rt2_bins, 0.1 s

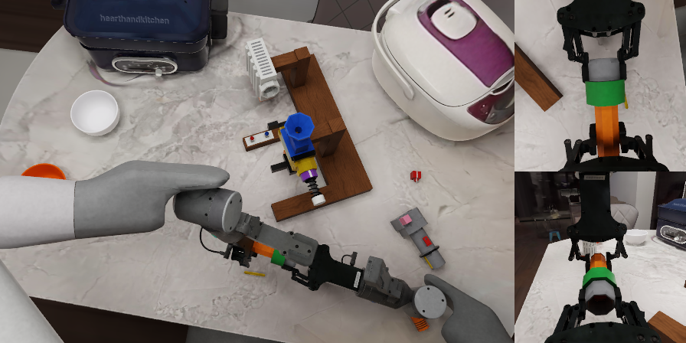R 275 -25 126, 16 99 2, 99 -16 0, 33. L 288 54 133, -4 -27 -96, -99 16 0, 26. Camera 178 29 949, 30 5 -95, 16 -99 0

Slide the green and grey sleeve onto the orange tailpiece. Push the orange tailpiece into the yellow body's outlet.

0 128 131 128 127 128 128 255 128 128 128 128 128 128 255
